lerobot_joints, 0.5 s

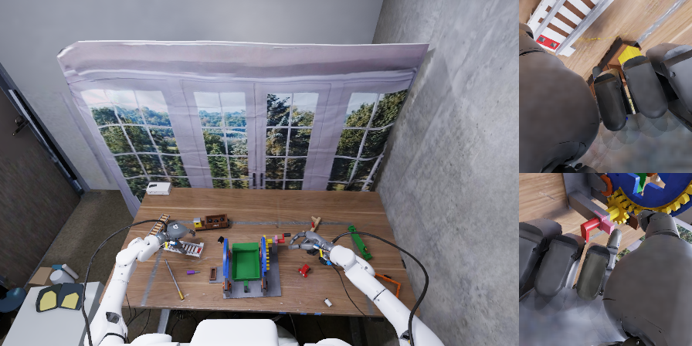R joints -67 -75 -1 -122 45 -23 12, 494 -179 215, -13 82 -56, -80 25 54, 27, tips -72 -143 226, -70 -179 228, -35 -148 128, -15 -150 123, 1 -156 117. L joints 42 54 12 -81 43 -36 -22, 572 328 93, 6 -1 -100, 97 -22 6, 82, tips -69 124 221, -70 222 220, -27 155 120, -5 155 118, 13 161 109. Camera -129 -55 1312, 70 1 -71, 1 -100 -1
{"right_j1.pos": -66.7, "right_j2.pos": -75.4, "right_j3.pos": -1.1, "right_j4.pos": -122.5, "right_j5.pos": 45.5, "right_j6.pos": -22.7, "right_j7.pos": 11.7, "right_grip.pos": 29, "right_thumb_x.pos": -71.7, "right_thumb_y.pos": -143.4, "right_thumb_z.pos": 226.0, "right_index_x.pos": -70.2, "right_index_y.pos": -179.3, "right_index_z.pos": 227.5, "right_middle_x.pos": -34.6, "right_middle_y.pos": -147.6, "right_middle_z.pos": 128.2, "right_ring_x.pos": -14.8, "right_ring_y.pos": -149.8, "right_ring_z.pos": 122.6, "right_little_x.pos": 1.1, "right_little_y.pos": -155.9, "right_little_z.pos": 117.4, "left_j1.pos": 42.0, "left_j2.pos": 53.8, "left_j3.pos": 11.6, "left_j4.pos": -80.6, "left_j5.pos": 43.5, "left_j6.pos": -36.2, "left_j7.pos": -21.6, "left_grip.pos": 87, "left_thumb_x.pos": -68.8, "left_thumb_y.pos": 123.7, "left_thumb_z.pos": 220.7, "left_index_x.pos": -69.9, "left_index_y.pos": 221.6, "left_index_z.pos": 220.3, "left_middle_x.pos": -27.2, "left_middle_y.pos": 155.1, "left_middle_z.pos": 119.9, "left_ring_x.pos": -5.1, "left_ring_y.pos": 154.7, "left_ring_z.pos": 117.7, "left_little_x.pos": 13.2, "left_little_y.pos": 160.9, "left_little_z.pos": 108.9}

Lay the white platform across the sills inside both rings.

{"right_j1.pos": -75.3, "right_j2.pos": -71.6, "right_j3.pos": 5.9, "right_j4.pos": -118.3, "right_j5.pos": 23.8, "right_j6.pos": -5.6, "right_j7.pos": 13.4, "right_grip.pos": 30, "right_thumb_x.pos": -71.5, "right_thumb_y.pos": -143.6, "right_thumb_z.pos": 225.9, "right_index_x.pos": -70.2, "right_index_y.pos": -179.3, "right_index_z.pos": 227.5, "right_middle_x.pos": -34.6, "right_middle_y.pos": -147.7, "right_middle_z.pos": 128.1, "right_ring_x.pos": -14.8, "right_ring_y.pos": -149.8, "right_ring_z.pos": 122.6, "right_little_x.pos": 1.1, "right_little_y.pos": -156.0, "right_little_z.pos": 117.4, "left_j1.pos": 38.1, "left_j2.pos": 53.4, "left_j3.pos": 14.7, "left_j4.pos": -79.5, "left_j5.pos": 46.5, "left_j6.pos": -34.8, "left_j7.pos": -25.1, "left_grip.pos": 88, "left_thumb_x.pos": -68.6, "left_thumb_y.pos": 124.2, "left_thumb_z.pos": 220.8, "left_index_x.pos": -69.6, "left_index_y.pos": 220.9, "left_index_z.pos": 220.4, "left_middle_x.pos": -27.1, "left_middle_y.pos": 155.1, "left_middle_z.pos": 119.9, "left_ring_x.pos": -5.1, "left_ring_y.pos": 154.7, "left_ring_z.pos": 117.7, "left_little_x.pos": 13.2, "left_little_y.pos": 161.0, "left_little_z.pos": 108.8}
